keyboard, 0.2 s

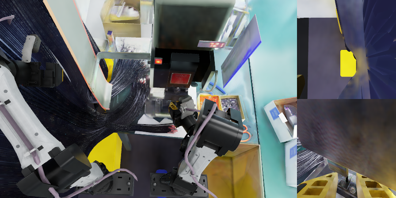R 106 784 329, -43 27 86, 90 3 44, 20. L -314 513 308, 2 88 47, 100 0 -5, 94. Camera 898, 0 91 41, 100 0 0

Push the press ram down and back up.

R> d3 r7 s10 i2 q3 j1
